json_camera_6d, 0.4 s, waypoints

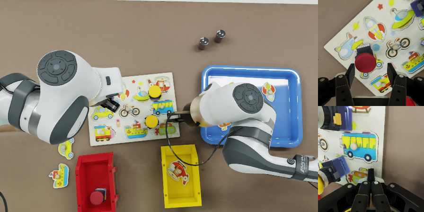R 50 45 850, -43 17 89, 90 -4 44, 1. L -169 -16 788, 3 15 99, 83 54 -11, 59. Camera 867, 1 -14 -99
{"right": {"position": [0.050, 0.045, 0.850], "rotation": [-0.112, -0.984, 0.138, 0.897, -0.041, 0.440], "gripper": 0.001}, "left": {"position": [-0.169, -0.016, 0.788], "rotation": [0.555, -0.825, 0.111, 0.831, 0.545, -0.109], "gripper": 0.059}}

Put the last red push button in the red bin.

{"right": {"position": [0.049, 0.046, 0.866], "rotation": [-0.112, -0.984, 0.135, 0.900, -0.043, 0.435], "gripper": 0.000}, "left": {"position": [-0.175, -0.026, 0.791], "rotation": [0.569, -0.814, 0.115, 0.822, 0.564, -0.078], "gripper": 0.059}}
